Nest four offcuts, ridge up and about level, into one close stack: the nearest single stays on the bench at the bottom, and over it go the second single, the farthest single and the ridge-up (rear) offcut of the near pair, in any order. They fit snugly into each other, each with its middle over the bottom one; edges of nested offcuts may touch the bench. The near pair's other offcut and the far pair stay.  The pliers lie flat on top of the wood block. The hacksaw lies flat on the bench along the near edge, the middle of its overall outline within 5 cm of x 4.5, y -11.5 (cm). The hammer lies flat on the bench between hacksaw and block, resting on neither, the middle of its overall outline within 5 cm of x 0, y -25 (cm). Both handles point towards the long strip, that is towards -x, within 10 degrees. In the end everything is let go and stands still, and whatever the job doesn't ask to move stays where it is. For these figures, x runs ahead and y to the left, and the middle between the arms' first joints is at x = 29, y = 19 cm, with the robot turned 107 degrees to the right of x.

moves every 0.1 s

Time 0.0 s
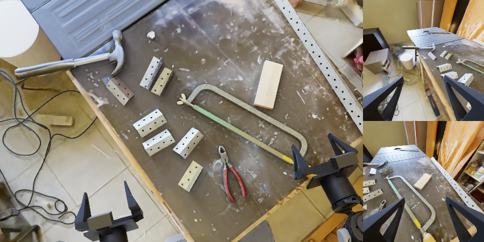C580 R578691278474537589596500528089e615679124 L458686251474534591596502526090e505680099

R495502499500492500500
R491504500500483500500 L502499500
R491505500500479499495 L502499501
R496505503501480497495
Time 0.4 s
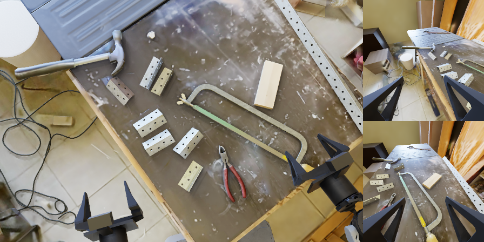C580 R573692276454538580587502549086e627678128 L458686251474534591596502526090e505680099

R493504502500480498494
R492503503500480498500
R492503503500480498495
R492503504501480497500
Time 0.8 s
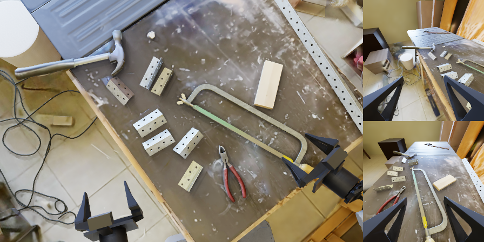C580 R568694275434540563569502572079e643677139 L458686251474534591596502526090e505680099

R492503504500480497495
R492503504500480497500
R493502505500480497495
R493502505501480496500
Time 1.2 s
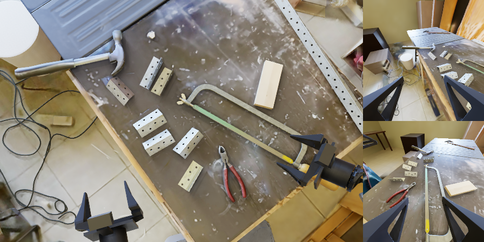C580 R563697273421543543549502587073e653675152 L458686251474534591596502526090e505680099

R493501506501480496500
R493501506501480496500
R494501507501481495494
R494501508501481495494
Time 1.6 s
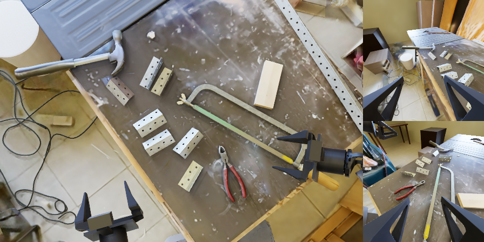C580 R558699271413548514518503598067e661671170 L458686251474534591596502526090e505680099

R494501508502480495494
R494500509502481495500
R494499510503481494495
R493499509503481494500
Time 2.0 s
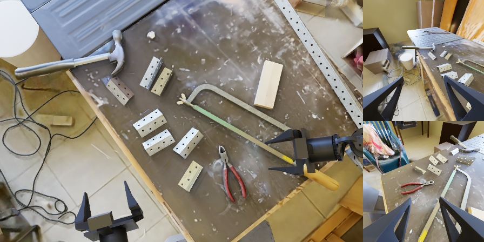C580 R554701269416554489489503599060e662669186 L458686251474534591596502526090e505680099

R493499510504481494500
R493499510504482495500
R493498510504482495495
R493499510504481494495
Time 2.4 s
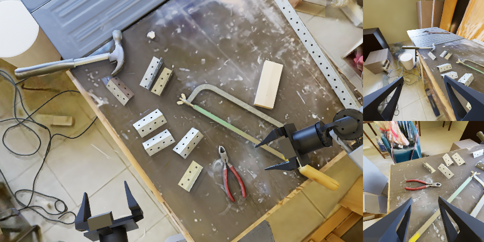C580 R551704268427560468461502592055e658667201 L458686251474534591596502526090e505680099

R491499510505481494494
R490498511506482495500
R489498508506482496495
R489499507506481495500
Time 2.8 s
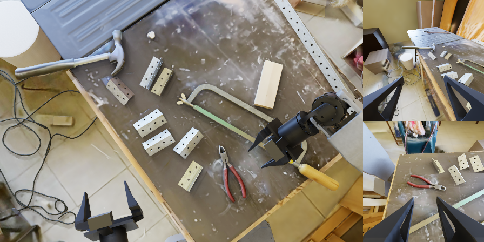C580 R547706268444568453438502578048e651666213 L458686251474534591596502526090e505680099

R489499508507481495500e487485538
R488498509508482496500e489482539
R490497510509481496495
R493496513509481495495
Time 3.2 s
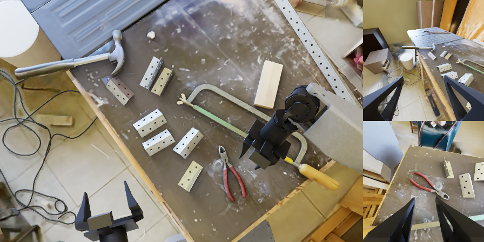C580 R544708267463576446419501559043e646662225 L458686251474534591596502526090e505680099

R491497511509482496500e486482533
R486499506509482497500e487479534
R489500506510481496500e488479532
R490496512511481497500
